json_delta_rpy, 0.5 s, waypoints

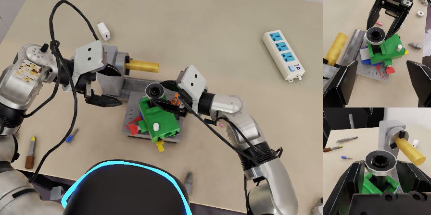R 346 55 180, 13 96 -26, 99 -14 -1, 44. L 307 138 225, 29 -72 -62, -92 -39 2, 70. Camera 46 -38 710, 44 13 -89, 28 -96 0

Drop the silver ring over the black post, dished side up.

{"right": {"position": {"x": -0.1, "y": -0.6, "z": -14.0}, "rotation": {"roll": -0.3, "pitch": -0.3, "yaw": 0.4}, "grip": 0.00}, "left": {"position": {"x": -0.1, "y": -0.2, "z": -0.3}, "rotation": {"roll": 0.0, "pitch": 0.1, "yaw": 0.0}, "grip": 0.86}}
